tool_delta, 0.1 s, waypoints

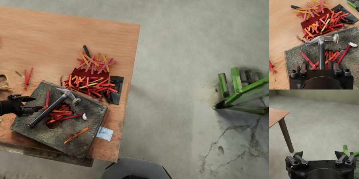R 505 628 50, -17 59 79, 98 0 21, 90. L -409 754 231, 33 87 37, 74 0 -67, 53. Camera 876, 0 93 36, 100 0 0

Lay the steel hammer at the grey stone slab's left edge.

L500508516499496500499
